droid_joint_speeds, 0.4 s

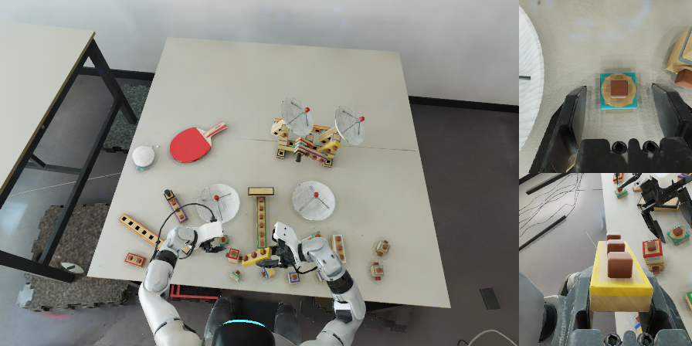R joints -50 -43 19 -9 51 66 60, 251 -14 184, -10 90 -42, 91 -9 -40, 31. L joints -63 49 -86 46 -55 -7 -55, 341 124 19, 19 -68 -71, -96 -28 1, 57. Camera 65 -12 1050, 47 2 -88, 6 -100 1

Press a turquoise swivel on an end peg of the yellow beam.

[0.00, 0.00, 0.00, 0.00, 0.00, 0.00, 0.00, 1.00, 0.02, -0.07, 0.00, 0.09, 0.01, -0.03, 0.01, 0.82]
